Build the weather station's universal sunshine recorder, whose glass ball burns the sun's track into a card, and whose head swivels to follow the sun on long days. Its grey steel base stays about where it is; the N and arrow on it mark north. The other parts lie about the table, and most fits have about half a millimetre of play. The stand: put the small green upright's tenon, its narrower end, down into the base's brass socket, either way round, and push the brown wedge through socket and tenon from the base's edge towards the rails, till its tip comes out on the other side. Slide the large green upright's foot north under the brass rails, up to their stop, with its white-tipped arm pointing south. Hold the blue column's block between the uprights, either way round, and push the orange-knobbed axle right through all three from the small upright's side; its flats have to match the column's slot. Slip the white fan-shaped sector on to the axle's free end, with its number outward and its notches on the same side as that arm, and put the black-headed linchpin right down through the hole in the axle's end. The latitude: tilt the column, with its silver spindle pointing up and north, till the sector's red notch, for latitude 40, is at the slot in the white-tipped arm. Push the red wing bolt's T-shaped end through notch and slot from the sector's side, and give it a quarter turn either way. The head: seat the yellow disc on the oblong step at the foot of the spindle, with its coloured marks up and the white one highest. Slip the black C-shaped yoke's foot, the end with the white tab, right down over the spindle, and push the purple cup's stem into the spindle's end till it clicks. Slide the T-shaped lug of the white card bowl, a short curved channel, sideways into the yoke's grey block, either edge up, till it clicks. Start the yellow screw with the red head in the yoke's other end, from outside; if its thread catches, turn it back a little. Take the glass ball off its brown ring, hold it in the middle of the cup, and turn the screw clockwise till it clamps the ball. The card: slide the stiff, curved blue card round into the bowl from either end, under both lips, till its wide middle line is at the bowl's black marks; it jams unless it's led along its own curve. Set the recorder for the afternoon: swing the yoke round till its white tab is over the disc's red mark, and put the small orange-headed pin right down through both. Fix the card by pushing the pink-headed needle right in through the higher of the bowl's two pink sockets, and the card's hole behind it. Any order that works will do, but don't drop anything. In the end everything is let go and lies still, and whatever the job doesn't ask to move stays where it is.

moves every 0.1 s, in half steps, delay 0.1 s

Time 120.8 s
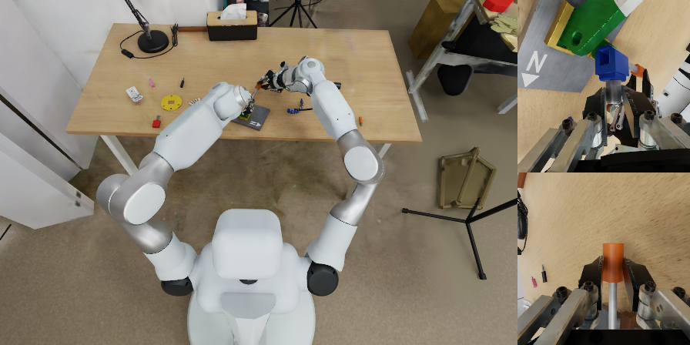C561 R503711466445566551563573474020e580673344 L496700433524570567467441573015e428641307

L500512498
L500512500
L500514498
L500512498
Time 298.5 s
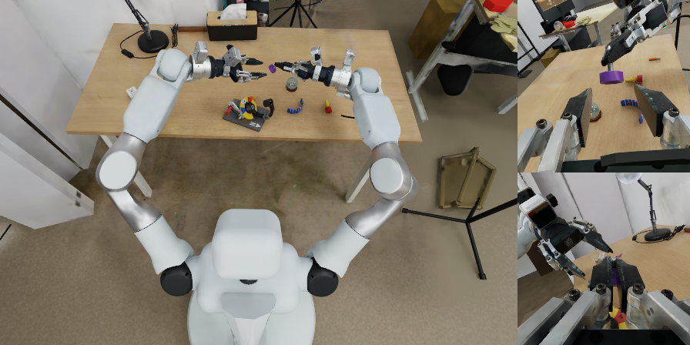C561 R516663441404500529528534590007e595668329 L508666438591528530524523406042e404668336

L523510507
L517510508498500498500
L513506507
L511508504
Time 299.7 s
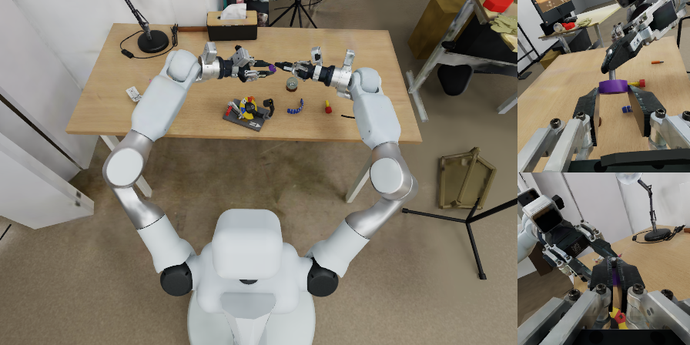C561 R516663441404500530528534590007e595668329 L514667440592526530524522406028e407669339

L500502500500500500489
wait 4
R498500500500500502514
R498500500500500502511
R498500500500500500509
hold
hold
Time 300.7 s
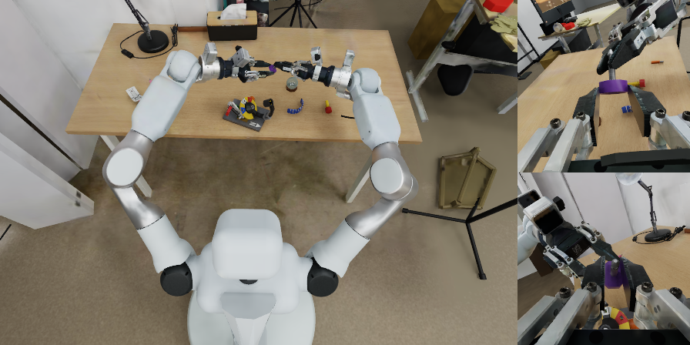C561 R515663441404500530528534590016e596668329 L514668440592526529524522406028e407669339

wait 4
R524500493
R548500485
R552520474503504496500 L487496495506496509490
R536542464506508489500 L475492491513494517490
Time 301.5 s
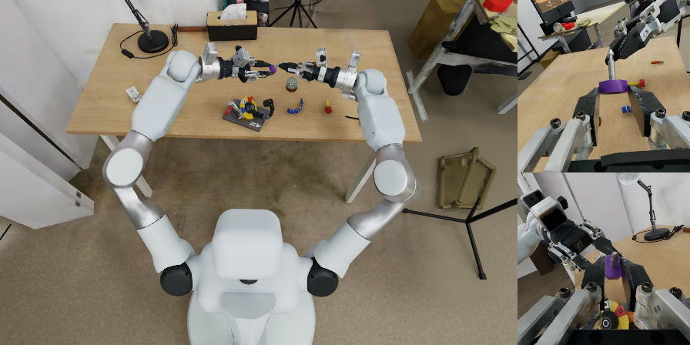C561 R521663439405500530529533590016e598668326 L514668440591528530524523406028e406668338

R511556455505510485500 L471484484516492520490
R497560454505512485500e545498430 L473490484516492522490
R489562453507510485500e542504433 L475492483516494522490
R488562451507510485540 L477490485516496520490
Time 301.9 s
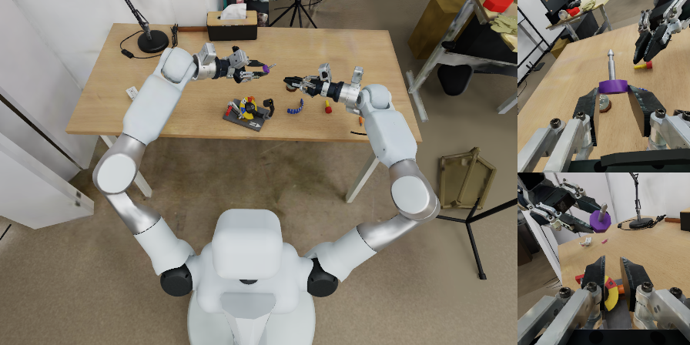C561 R525674432408509539540524588016e606667314 L508666438585536538524537410028e405663331

R488564451508510483540 L474492487516496520490
R490564451508510483532 L474494487516496520490
R491564453505512485513 L477492485518496520490
R489564453505512485500 L478494485518498520490
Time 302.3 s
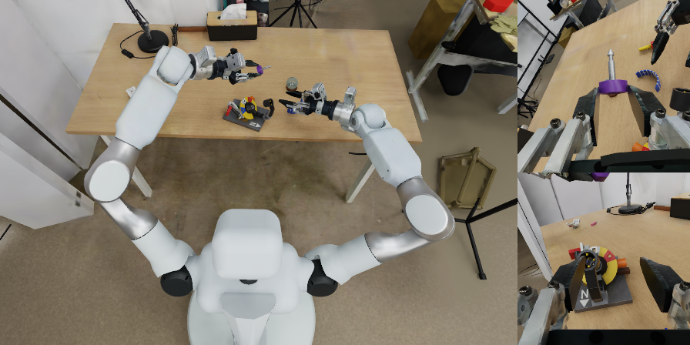C561 R523686424414517548551513585057e612668301 L502665435578543546521551416028e404659324

R489564453507510485500e528518451 L481494484518498520490
R489562453507510485500e528522455 L477494485522500523490
R489560453507510485500 L473494482525502528490
R490536467504504491500 L473494482527502528490
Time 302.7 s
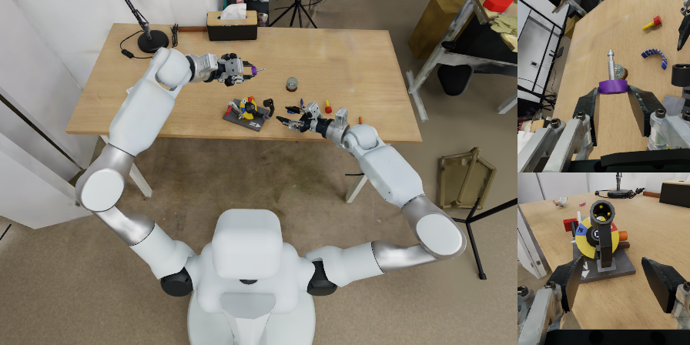C561 R523699417422524557559502580059e617670291 L497664433570548553512566426028e403655317

R493514484 L477496481527504528490
L479498483527506528490
L479500483527506528490
L481500484527508526490
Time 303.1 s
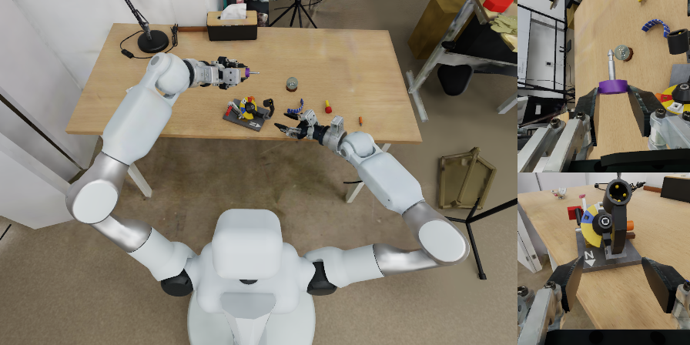C561 R521702414423525558560500580059e618671288 L493663431562550560497579438028e402652311

L485502485527510526490
L484504487525510526490
L487504485525512528490
L489504485525514526490
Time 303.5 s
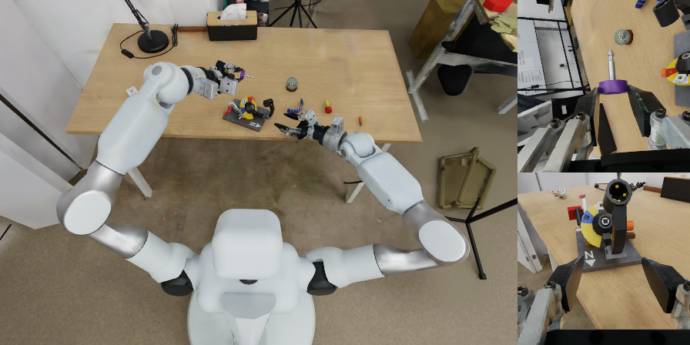C561 R521702414423525558560500580059e618671288 L488663428556548567475587458028e399651304

L491506486525516526490e481508484
L490508488523516525490
L497506487523518525490
L497506487523518525490
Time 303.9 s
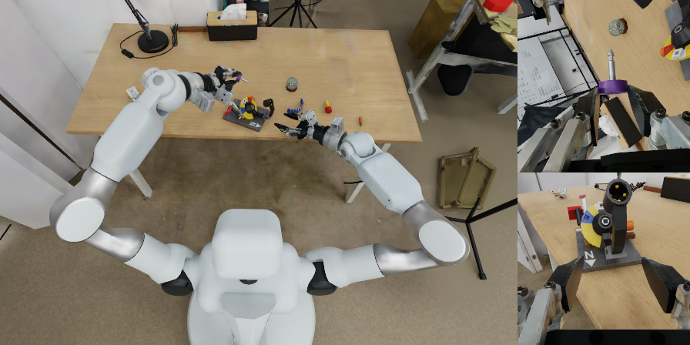C561 R521702414423525558560500580059e618671288 L486664426555546570454586479028e396652300

L494508489523518525490
L496510491523518525490
L500510490521518525490
L502512490521520527490
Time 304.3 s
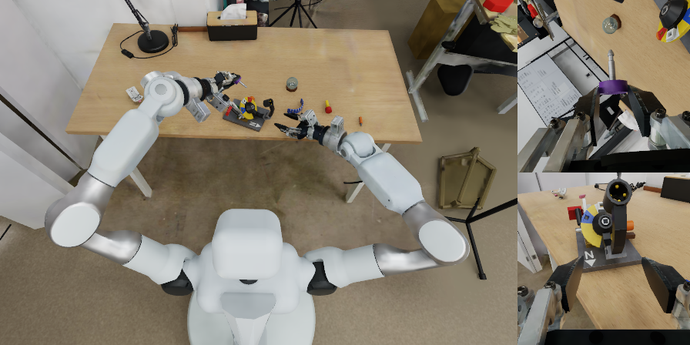C561 R521702414423525558560500580059e618671288 L484665424555544570437578501028e394653298

L502512490521520527490
L502514492520520524490
L504514493517520526490
L506514493517522526490
